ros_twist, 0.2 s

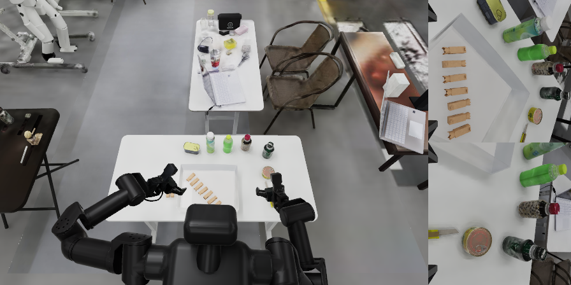R 432 -283 146, 70 16 -70, 22 -98 0, 107. L 421 172 192, 48 -54 -69, -75 -66 -1, 107. Camera -91 -18 1378, 54 2 -84, 4 -100 0

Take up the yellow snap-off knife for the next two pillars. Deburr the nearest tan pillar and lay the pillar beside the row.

right_twist: {linear: {x: 0.000, y: 0.000, z: 0.000}, angular: {x: 0.00, y: 0.00, z: 0.00}}
right_gripper: {position: 0.107}
left_twist: {linear: {x: 0.001, y: -0.001, z: 0.002}, angular: {x: 0.02, y: 0.02, z: -0.01}}
left_gripper: {position: 0.107}
